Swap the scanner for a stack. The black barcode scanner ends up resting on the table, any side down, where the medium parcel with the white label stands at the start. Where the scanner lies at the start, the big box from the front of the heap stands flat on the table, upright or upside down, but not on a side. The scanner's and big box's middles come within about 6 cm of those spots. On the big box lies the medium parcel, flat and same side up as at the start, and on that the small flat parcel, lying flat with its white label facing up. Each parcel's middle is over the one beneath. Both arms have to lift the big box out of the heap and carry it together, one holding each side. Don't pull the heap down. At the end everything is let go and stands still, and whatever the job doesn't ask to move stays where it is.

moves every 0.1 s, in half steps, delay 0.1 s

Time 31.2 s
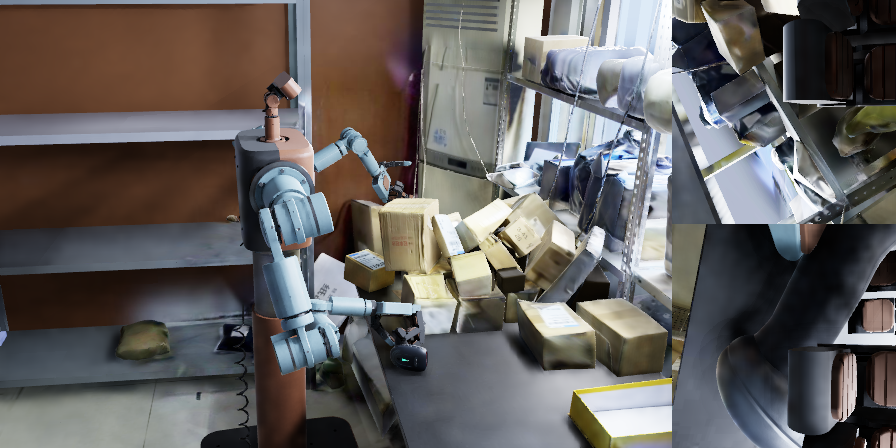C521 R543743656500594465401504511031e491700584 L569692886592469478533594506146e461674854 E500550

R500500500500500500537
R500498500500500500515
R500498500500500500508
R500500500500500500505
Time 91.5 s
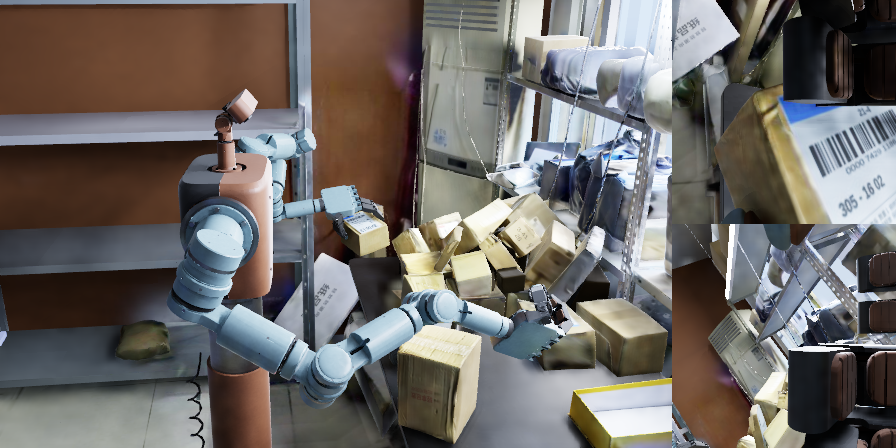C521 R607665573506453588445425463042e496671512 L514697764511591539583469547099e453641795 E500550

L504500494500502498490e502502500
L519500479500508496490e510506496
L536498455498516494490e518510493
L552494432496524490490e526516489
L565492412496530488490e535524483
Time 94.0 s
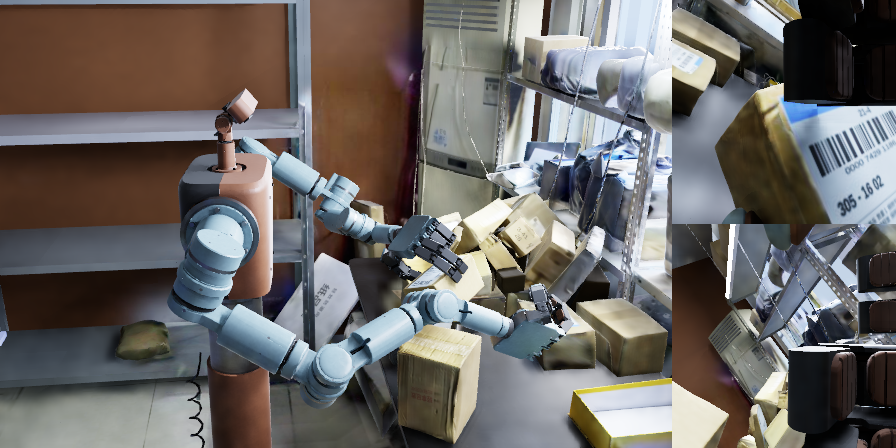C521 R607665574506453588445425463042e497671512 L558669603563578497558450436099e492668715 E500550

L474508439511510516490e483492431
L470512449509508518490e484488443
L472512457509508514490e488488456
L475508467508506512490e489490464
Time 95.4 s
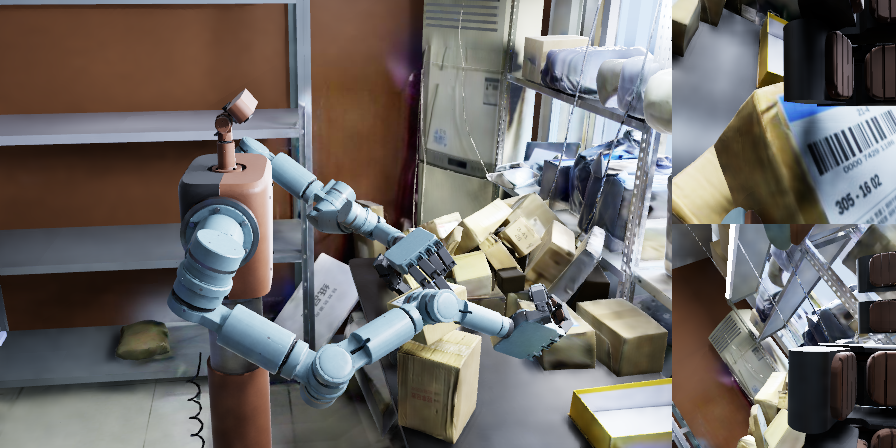C521 R607665574506453588445425463042e497671512 L550674587543590501561471426099e488664695 E500550

L526506503497494514490
L516502503498496512490
L514506503500496508490
L518516503500494510490
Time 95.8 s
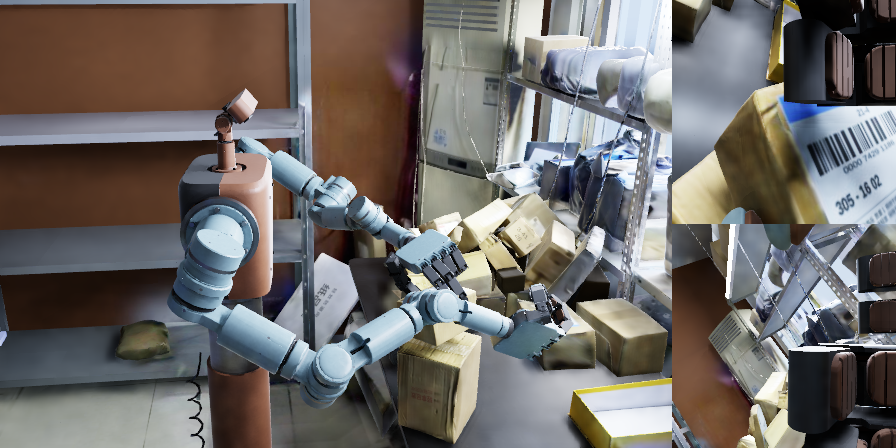C521 R607665574506453588445425463042e497671512 L555675587534594501566476429099e489660693 E500550

L516516501498496510490
L508518500498498506490
L502524500
L498522500
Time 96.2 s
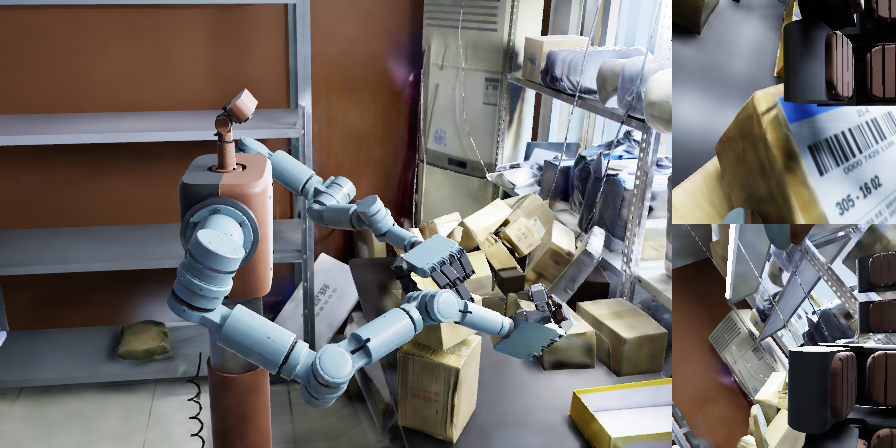C521 R607665574506453588445425463042e497671512 L558679588531595501569479431099e488658691 E500550

L498520500
L500524500
L498522498
L498510498
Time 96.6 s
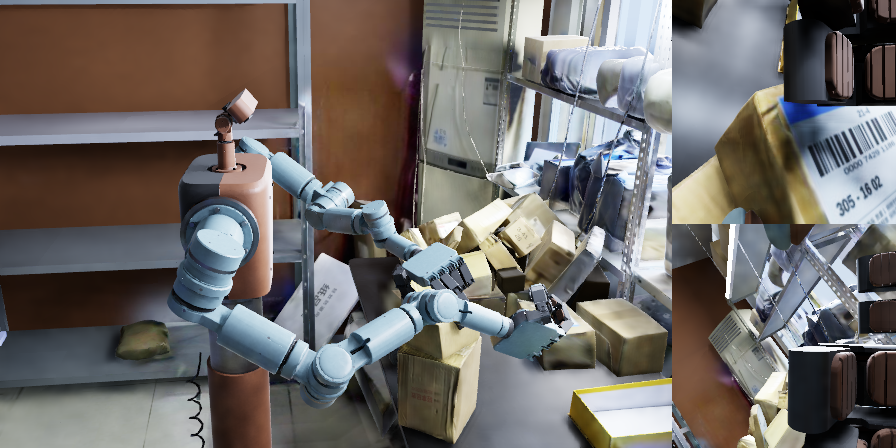C521 R607665574506453588445425463042e497671512 L558684588531595501569479431099e487660690 E500550

hold
L498500500500500500523
L500500500500500500523
L500500500500500500518
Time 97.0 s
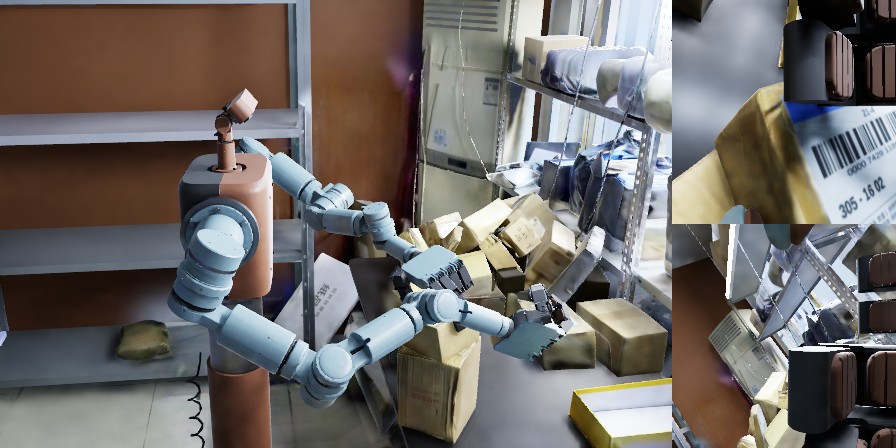C521 R607665574506453588445425463042e497671512 L557684587530595501569479431103e486661689 E500550

hold
hold
hold
hold
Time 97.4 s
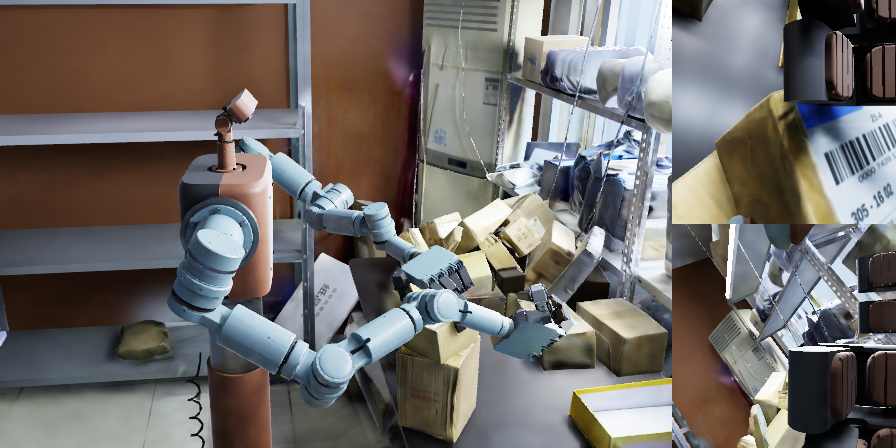C521 R607665574506453588445425463042e497671512 L557685587530596501569479431110e486661689 E500550

L500500500500500500512
L500500500500500500512
L500500500500500500506
hold
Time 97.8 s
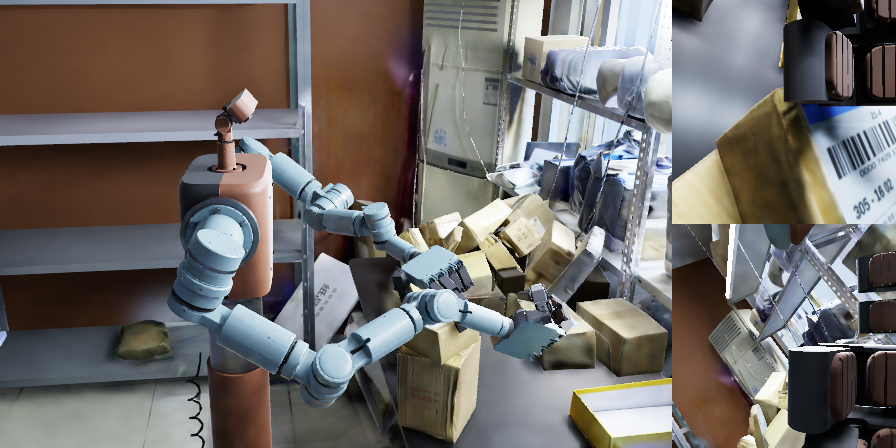C521 R607665574506453588445425463042e497671512 L557685587530596501569479431120e486661689 E500550

hold
hold
L500488500
L500476500
L502470500
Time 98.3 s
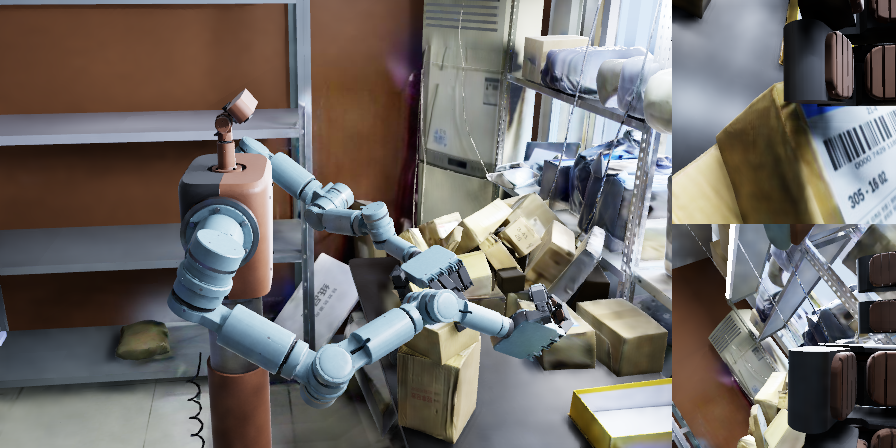C521 R607665574506453588445425463042e497671512 L556683587528596500569480431120e487660690 E500550

L502474500
L504474504
L506472508498502494500
L506472508498502492500e498510504
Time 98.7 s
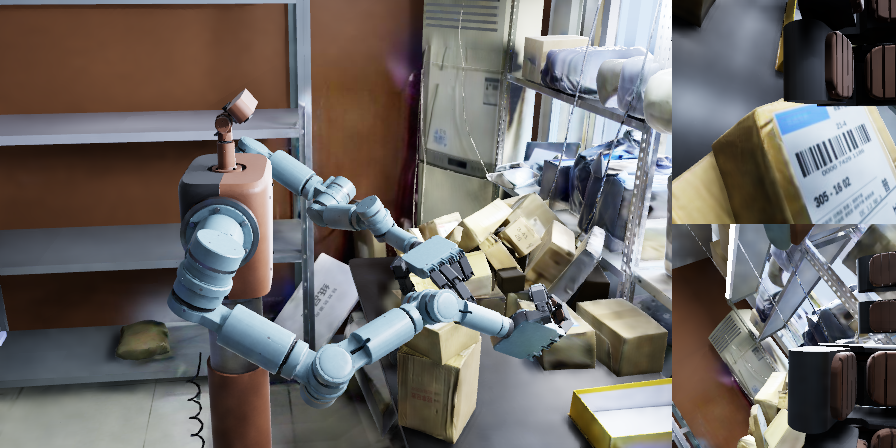C521 R607665574506453588445425463042e497671512 L557677588530595500569479431120e488658691 E500550

L504474506498500496500e498510502
L504474506498500496500
L504480506498500496500
L506480508498500492500
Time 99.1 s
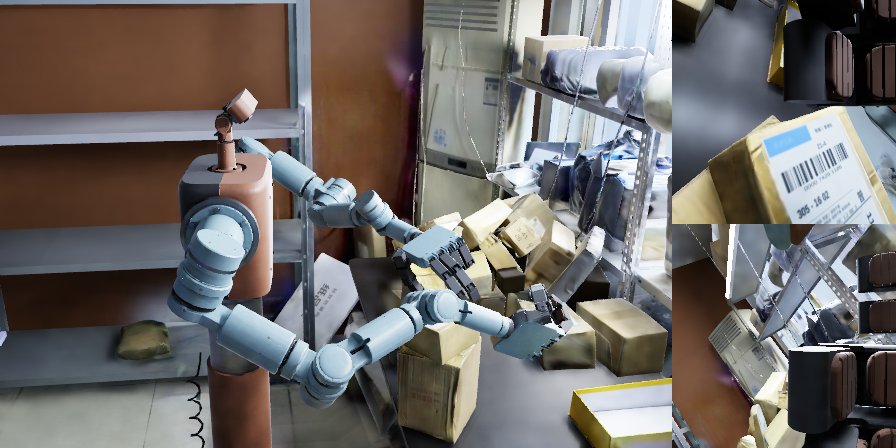C521 R607665574506453588445425463042e497671512 L558672589533594498568475431120e489660693 E500550

L506478510496502492500
L506476512496502492500
L506476512496502492500
L508476512496502490500
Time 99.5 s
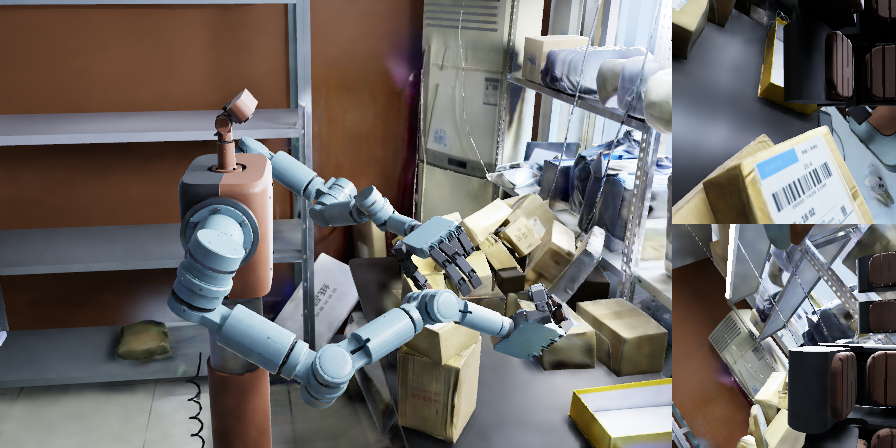C521 R607665574506453588445425463042e497671512 L559667591540592496565469431121e490660696 E500550

L508476512496500492500
L506476512496500494500
L504484510498502494500
L504494504e494508496
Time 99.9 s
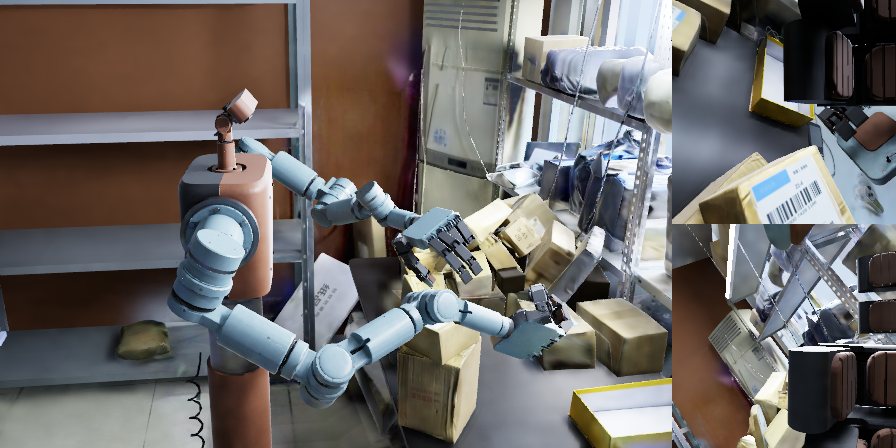C521 R607665574506453588445425463042e497671512 L561662594545589493562463431121e491661698 E500550

L502498500e494506492
hold
hold
hold
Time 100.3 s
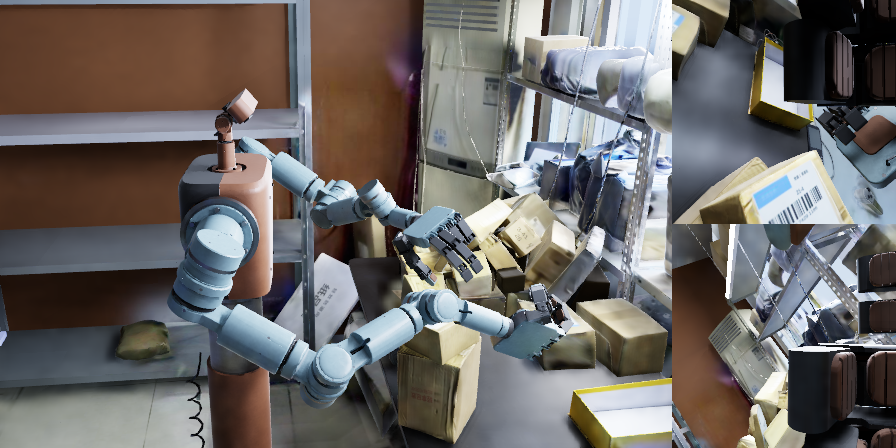C521 R607665574506453588445425463042e497671512 L561661594546589493562463431121e490662698 E500550

L502500504498498498500e500506504
L510500512496494496500e499512514
L517500525492490494500e501520524
L521504537490486490500e501528538
L522514549490482490500e500536548
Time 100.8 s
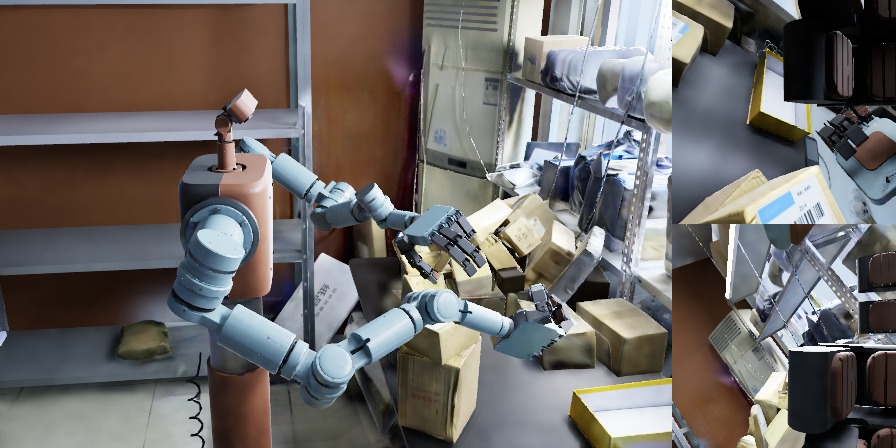C521 R607665574506453588445425463042e497671512 L564661598550586492564457436121e490666702 E500550

L518524559488480490500e496540558
L510540568490478492500e492544568
L499558578492478500500e489542576
L487576586494476504500e479546577
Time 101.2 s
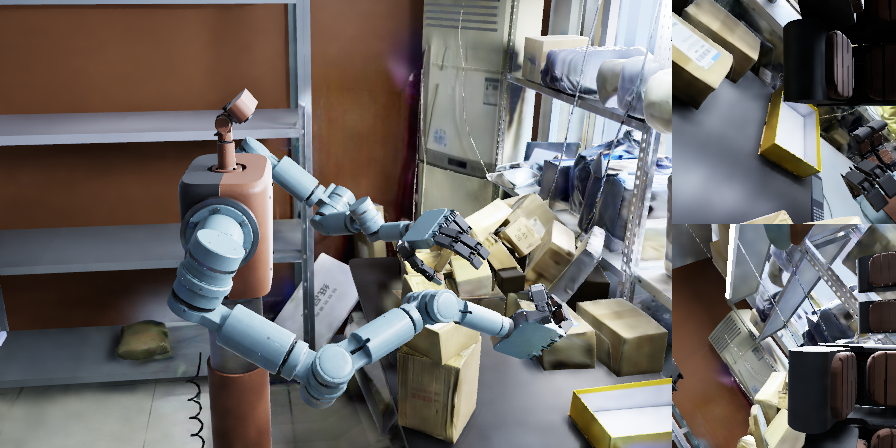C521 R607665574506453588445425463042e497671512 L567667612558581494570447451121e489674715 E500550

L475596591498474510500e473542579
L460614597503474514500e469536581
L448626600507476520500e465530581
L436632604511478524500e463524577
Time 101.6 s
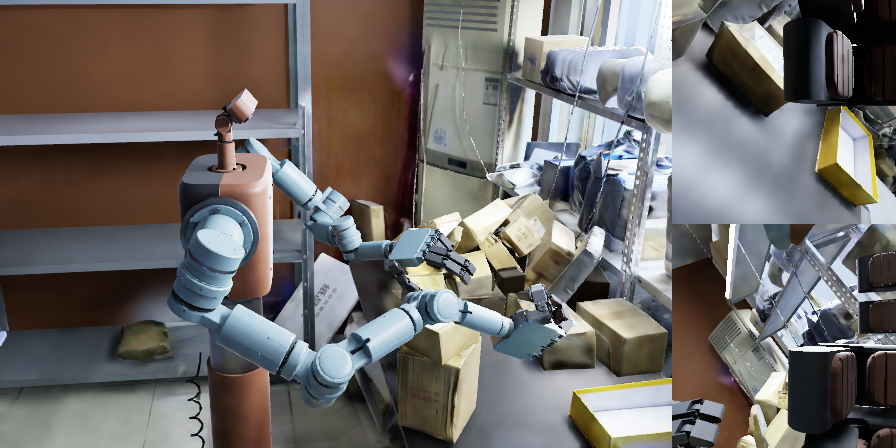C521 R607665574506453588445425463042e497671512 L561688632552586505582453467121e483683732 E500550

L426632603515478529500e463518571
L422624599517480529500e464512563
L421608589517484527500e468508555
L429588578517488523500e472504545
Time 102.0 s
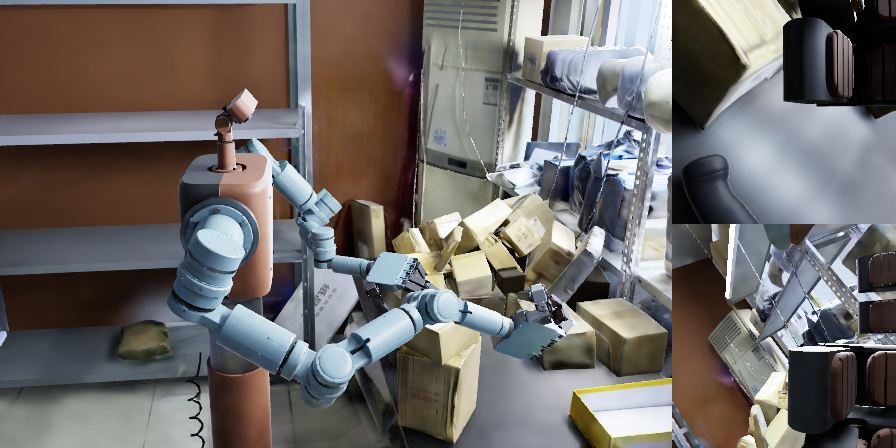C521 R607665574506453588445425463042e497671512 L545716655531592523594474478121e476687746 E500550

L444564558511492518500e479502533
L467536533508496510500e489500518
L488512512e496500506
hold
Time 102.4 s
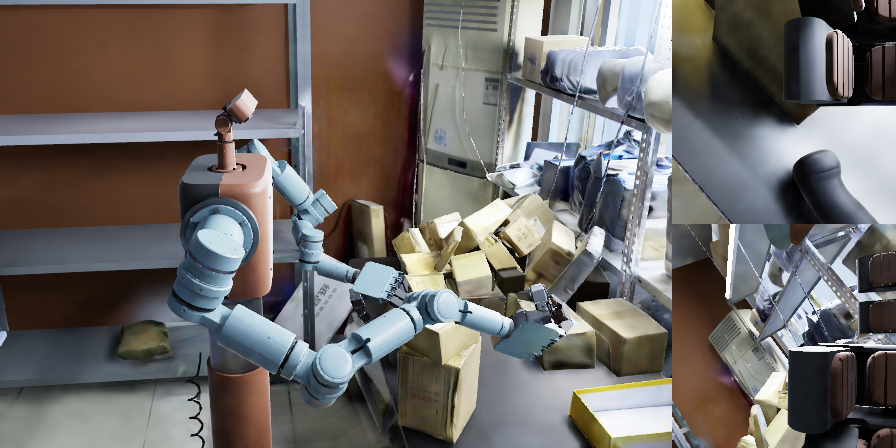C521 R607665574506453588445425463042e497671512 L535727665519593532597486481121e472687753 E500550

hold
hold
hold
L504504490500496502473
L509510478500494502473
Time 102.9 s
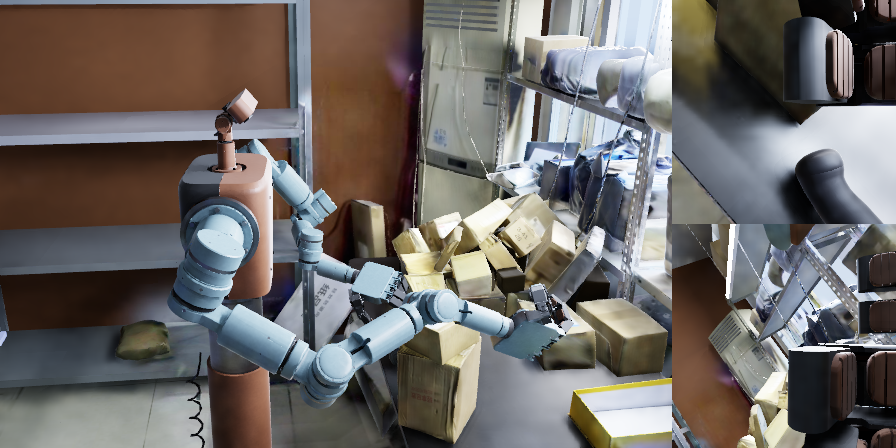C521 R607665574506453588445425463042e497671512 L535728665519593532597487482110e472688752 E500550

L511510474500494502500
L509510476500494502500
L509510476500494502500
L509510476500494502500
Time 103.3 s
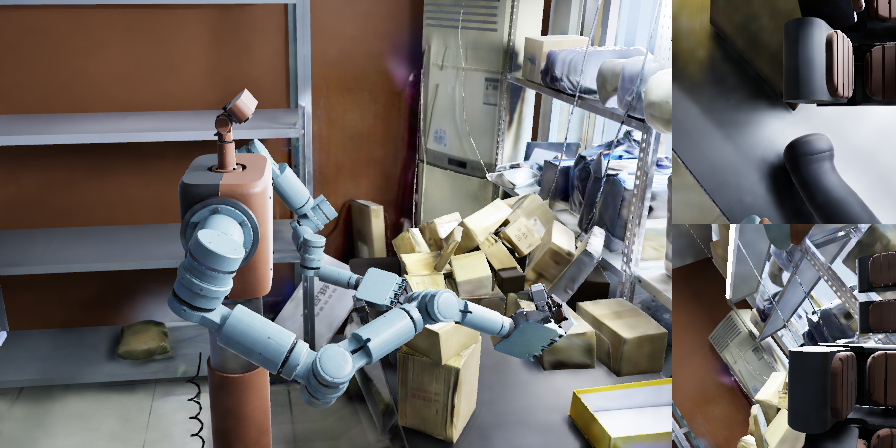C521 R607665574506453588445425463042e497671512 L537730660516593533598488486092e472690745 E500550

L505504484
L505508486500496502483
L509516484500494502482
L507516478500494502500
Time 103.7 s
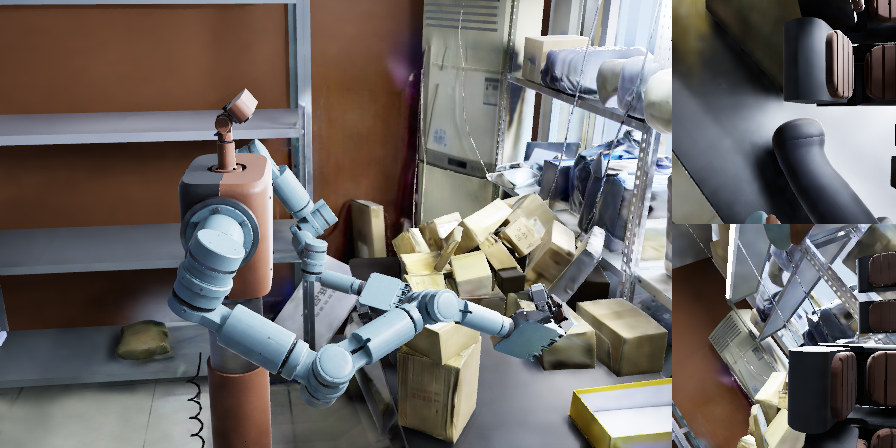C521 R607665574506453588445425463042e497671512 L539732656513593534599490490077e472692739 E500550

L507516478500494502500
L507512484
L502516492
L500524496500498502500
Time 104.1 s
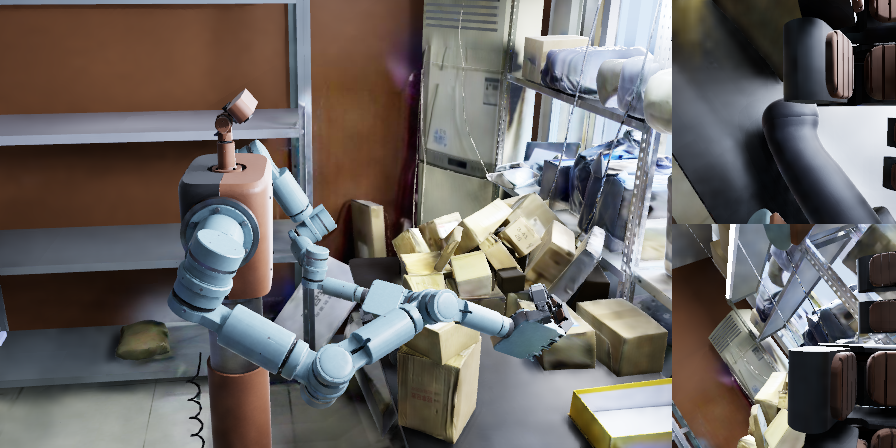C521 R607665574506453588445425463042e497671512 L540736653511593534599490494073e471694733 E500550

L500528496
L502516498
L500516500
L500524500
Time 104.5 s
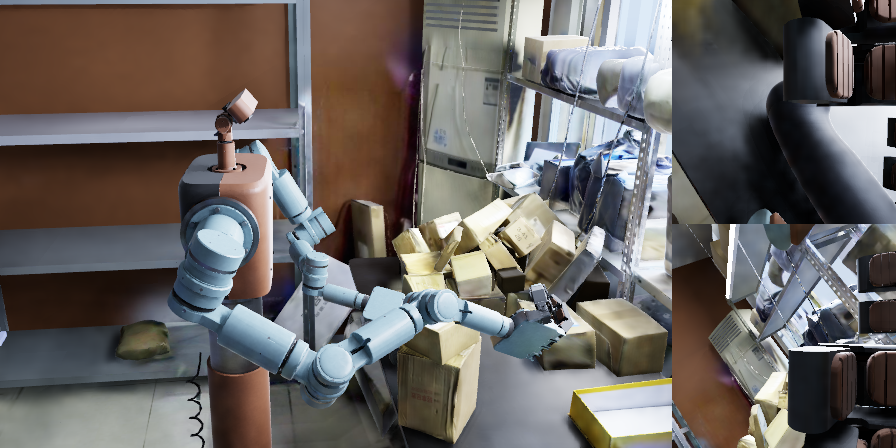C521 R607665574506453588445425463042e497671512 L540741653510594534599491495073e469695731 E500550

L498522500
L500510500502500500490
L500502502500500500490
hold
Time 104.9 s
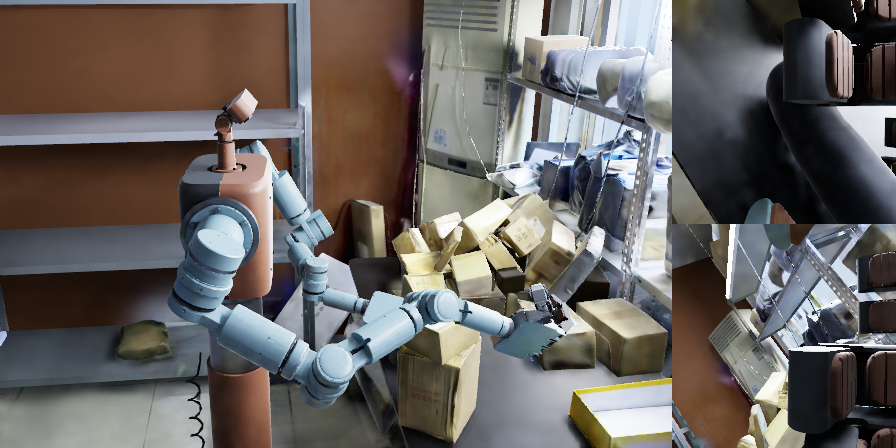C521 R607665574506453588445425463042e497671512 L540743651511594533599491494065e468696729 E500550

hold
hold
hold
L500500500500500500460
L500500500502500500460
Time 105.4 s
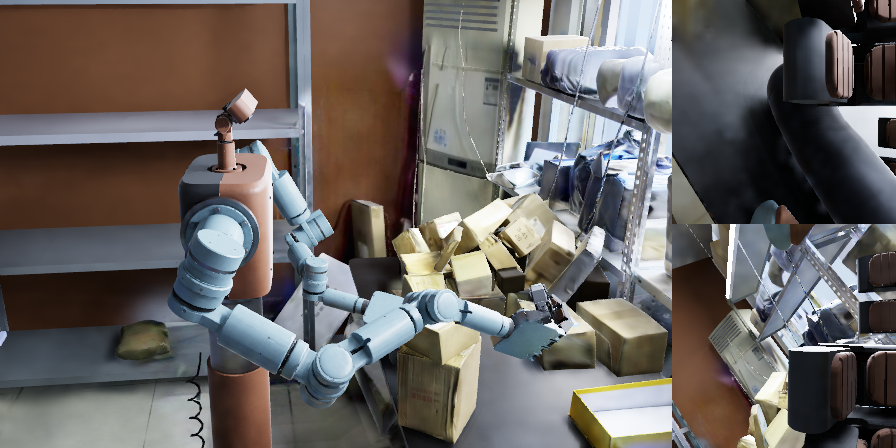C521 R607665574506453588445425463042e497671512 L540743652511594533599491494046e468696730 E500550

L500500500500500500477
L500498500498500500478
L500498500502500500479
L500500500500500500479
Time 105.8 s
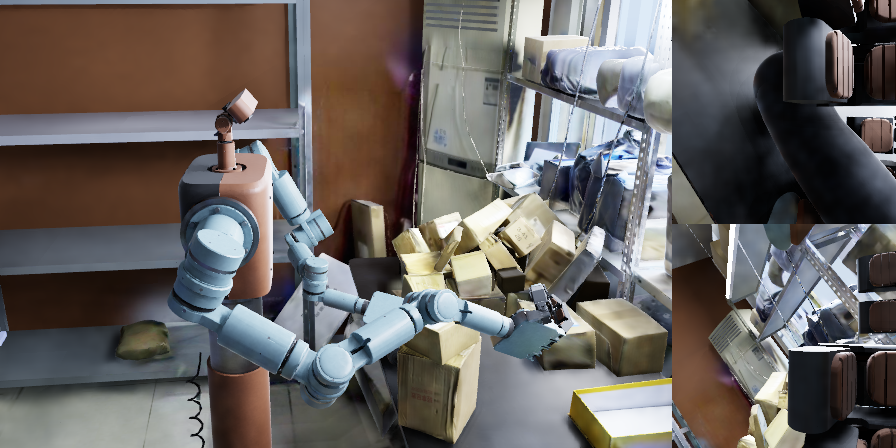C521 R607665574506453588445425463042e497671512 L540744652510594534599491494029e468696730 E500550

hold
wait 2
L500498498
L500486500
L500476500
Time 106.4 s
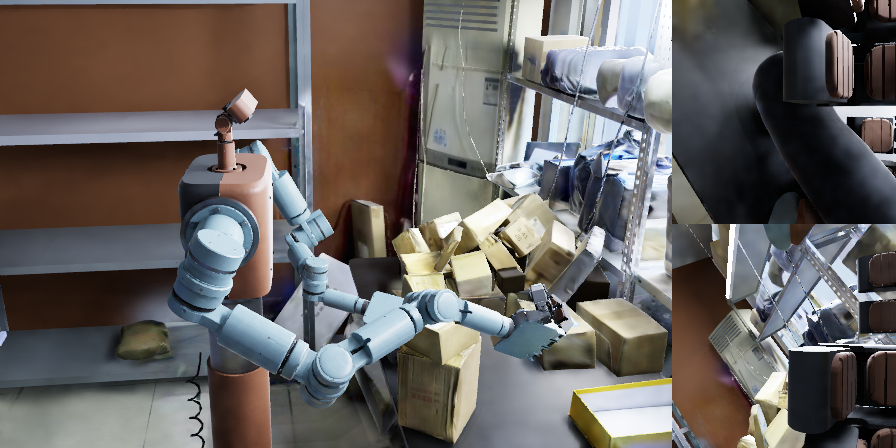C521 R607665574506453588445425463042e497671512 L540743652510594534599492494028e468696730 E500550

L500472500
L500472500
L500478498
L498478498498502498490
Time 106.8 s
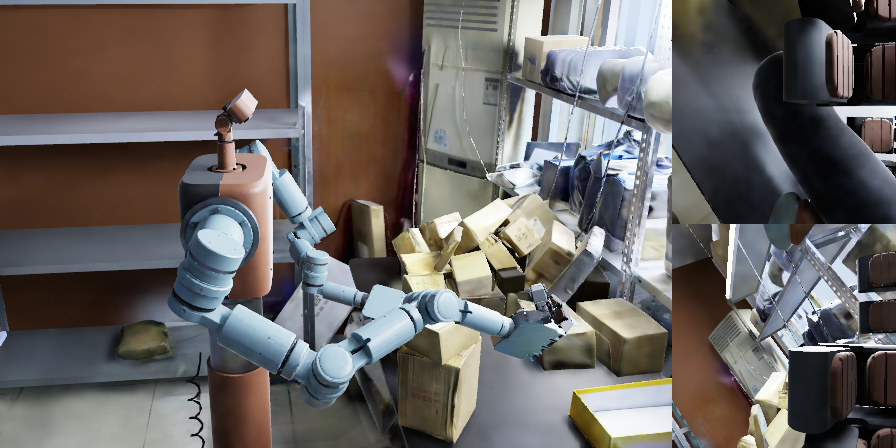C521 R607665574506453588445425463042e497671512 L540738652510594534599491494028e470695732 E500550

L494474498496504496490
L492474500496504496490
L492474498496504496490
L492474498494504496490
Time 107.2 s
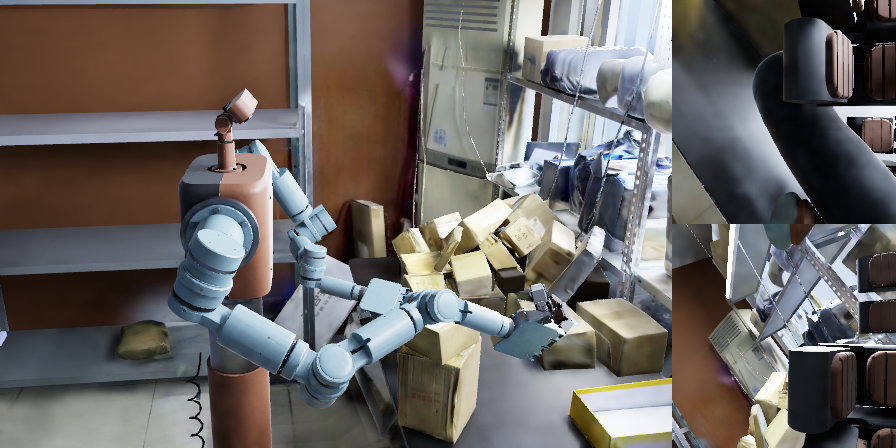C521 R607665574506453588445425463042e497671512 L538733652513594531599489492028e471694734 E500550

L490474498494506496490
L488476498494508494490
L488476498492508494490
L486478497492508494490
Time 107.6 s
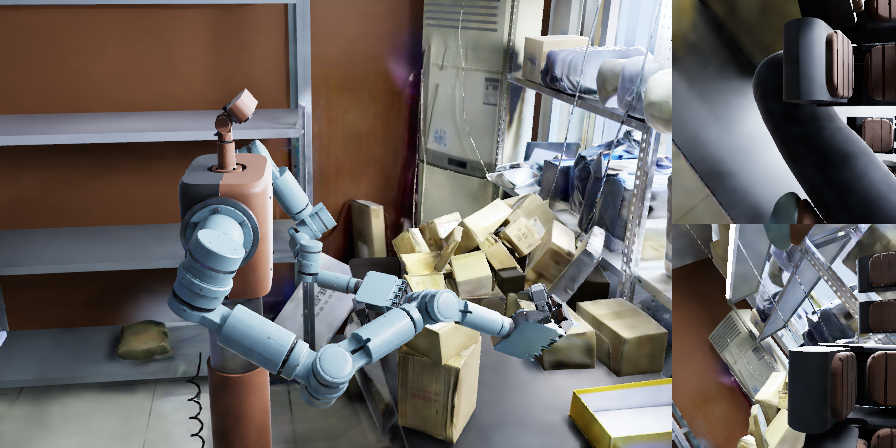C521 R607665574506453588445425463042e497671512 L536727651518595526598484488028e470693738 E500550

L486476497492508494490
L488478500494506494490
L488480500494506494490
L486478495494508494490
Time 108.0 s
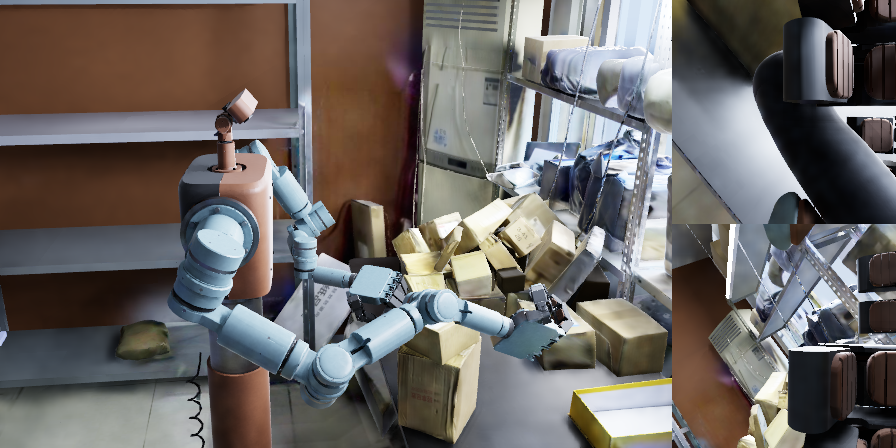C521 R607665574506453588445425463042e497671512 L534722651524595519596478484028e469693742 E500550

L488476498494508494490
L486478497492506494490
L486478497492506494490
L488480498494508494490
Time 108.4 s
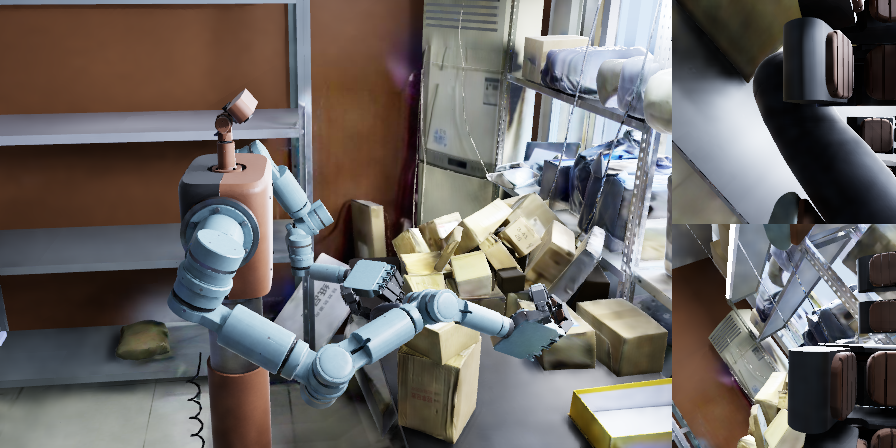C521 R607665574506453588445425463042e497671512 L531717650530595512594473480028e468693745 E500550

L494488500
hold
hold
hold
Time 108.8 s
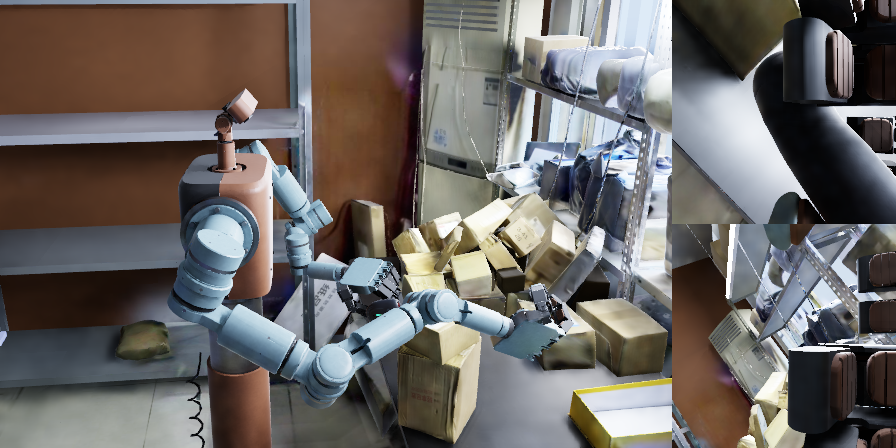C521 R607665574506453588445425463042e497671512 L529715649532594509593471478028e468692748 E500550

L500508512500498502490e500496508
L498530548504496504490e501486534
L496554596512492506490e500470564
L495570644516488511490e497452590
L491574686518482513490e490434606
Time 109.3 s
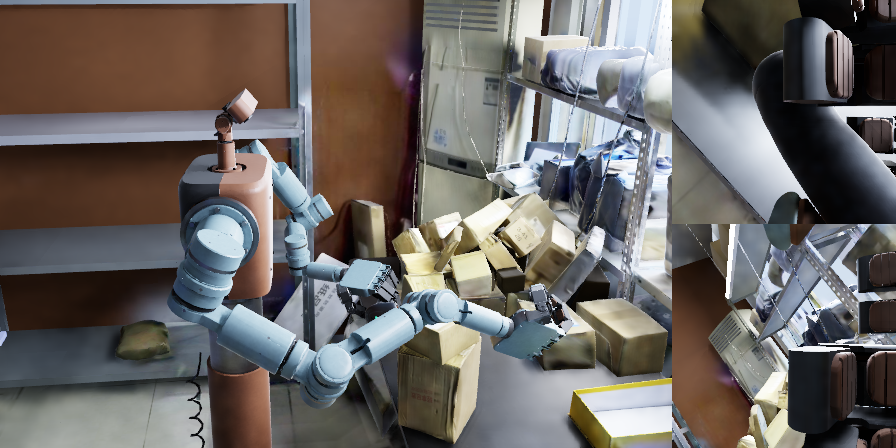C521 R607665574506453588445425463042e497671512 L528724664527595515595476480028e467687757 E500550

L486564720520476513490e480418611
L477546739518470513490e468406609
L465522747516466513490e456398599
L454500737514466510490e447394584
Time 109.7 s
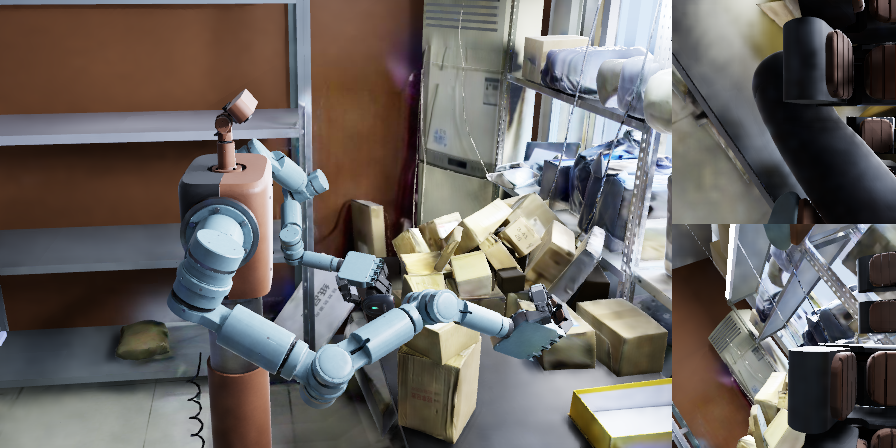C521 R607665573506453588445425463042e497671512 L524736712512595530599488498028e462670780 E500550

L448482714512464506490e444404564
L448472676508468502490e446418546
L453474628504476502490e457438531
L471482575504486502490e473462515
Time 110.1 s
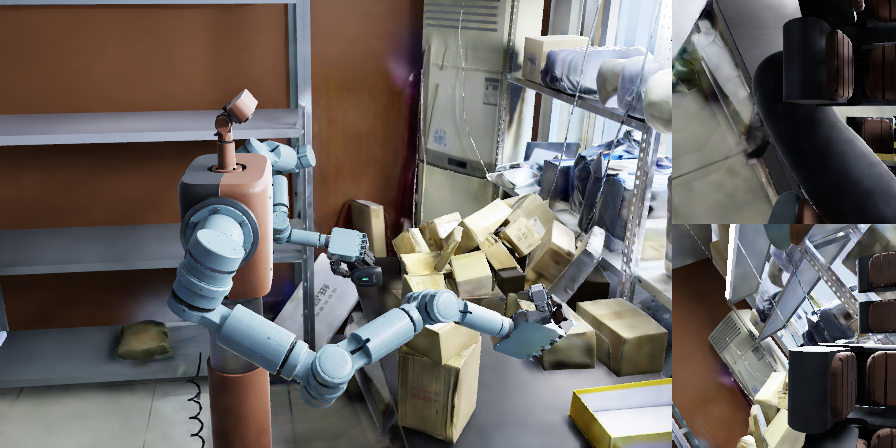C521 R607665574506453588445425463042e497671512 L513732755499593537597492522028e452651793 E500550

L491492528502494500490e490488506
L498498504
hold
hold
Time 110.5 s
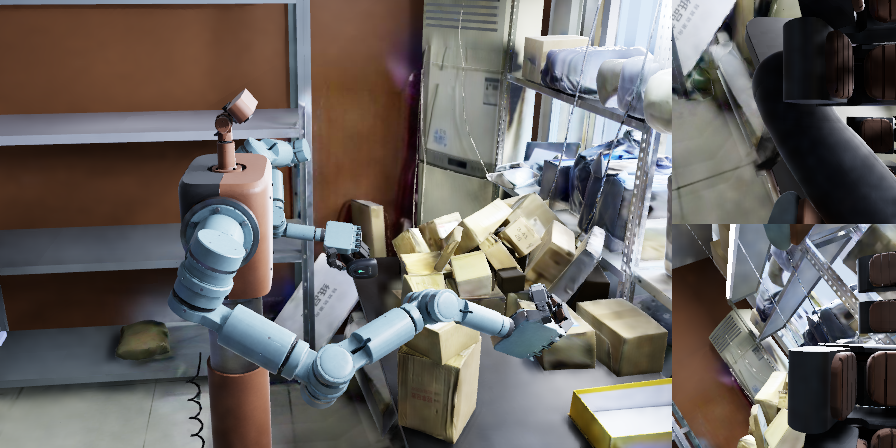C521 R607665574506453588445425463042e497671512 L510731762497593538596492527028e448647795 E500550

hold
L510502506
L519504515
L523504517500502498490
L523502517
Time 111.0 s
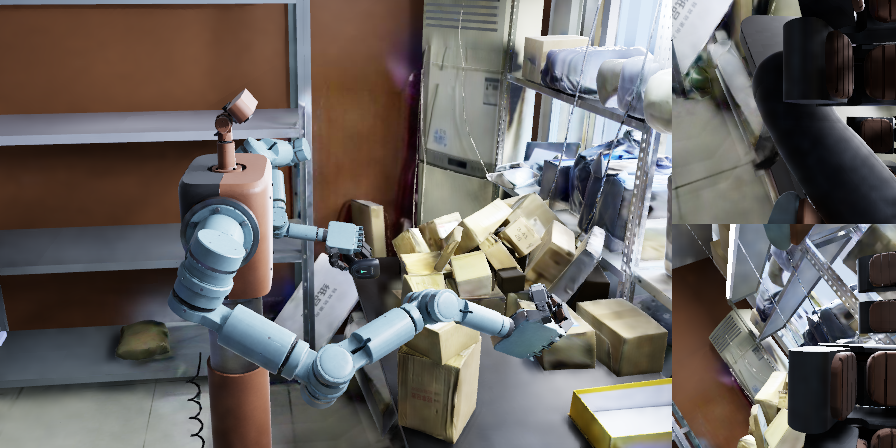C521 R607665574506453588445425463042e497671512 L512731763497593537596492526028e448647795 E500550

L521504517
L521504517500502498490
L518502513
L517504515
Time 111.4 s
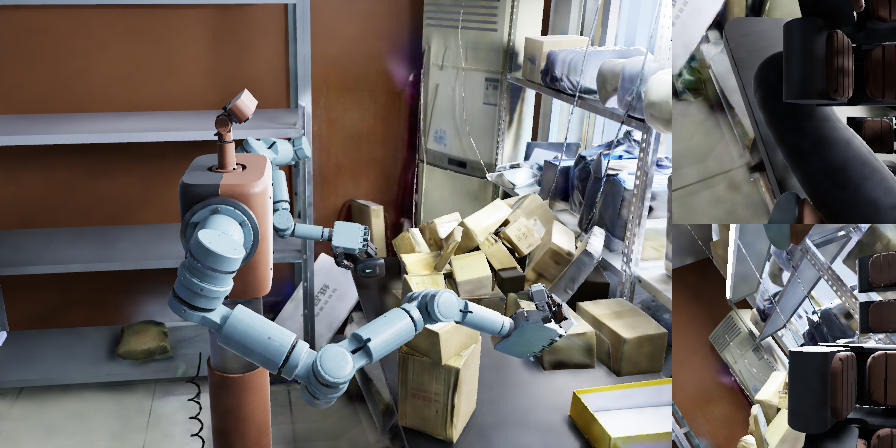C521 R607665574506453588445425463042e497671512 L516732767498593537596492525028e448646795 E500550

L519508515498502500490
L521508515
L521508517
L519508515
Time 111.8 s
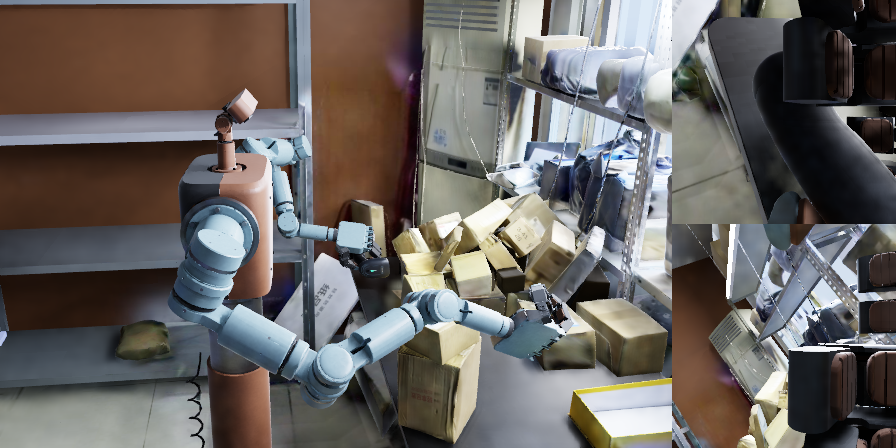C521 R607665574506453588445425463042e497671512 L521734770499593536597492525028e449647795 E500550

L516514511
L512520508500502498490
L508520506
L504524504
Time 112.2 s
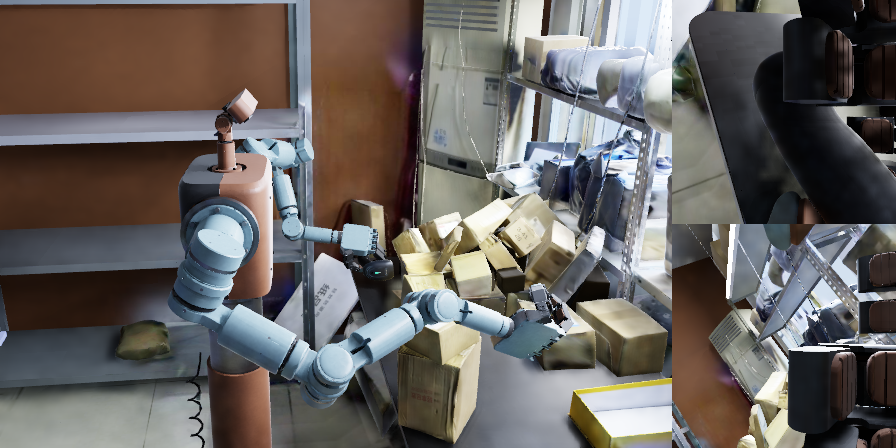C521 R607665574506453588445425463042e497671512 L524737772500593536597491524028e451649794 E500550

L502526500
L500522500
L498518500
L500516500
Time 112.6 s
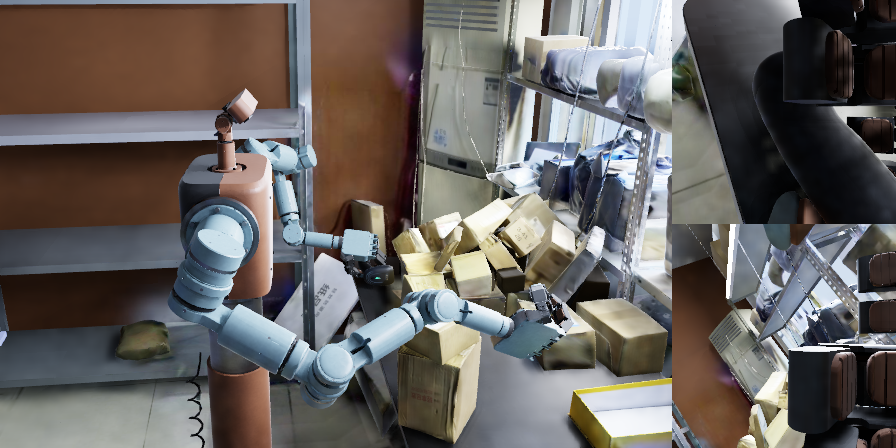C521 R607665574506453588445425463042e497671512 L524742773500593536597491524028e453653792 E500550

L500510498500500500520
L500502498500500500520
L500500500500500500517
hold
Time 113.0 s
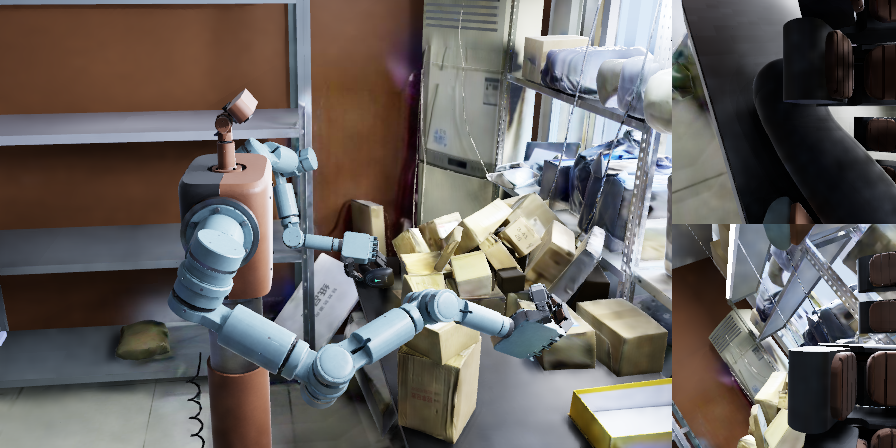C521 R607665574506453588445425463042e497671512 L524744772500593536597491524037e454655791 E500550

hold
hold
hold
L500500500500500500537
L500498500500500500537
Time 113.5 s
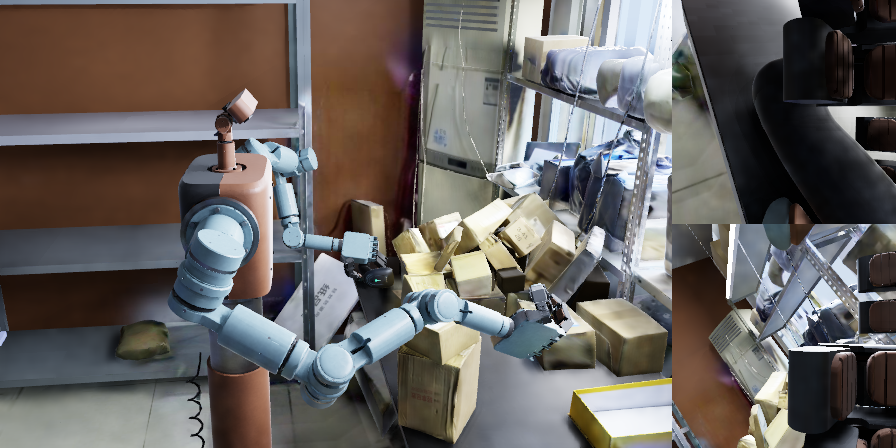C521 R607665574506453588445425463042e497671512 L525744772501593536597490524045e454655791 E500550

L500500500500500500518
L498500500500500502508
L498500500500500502507
L500500500500500500507
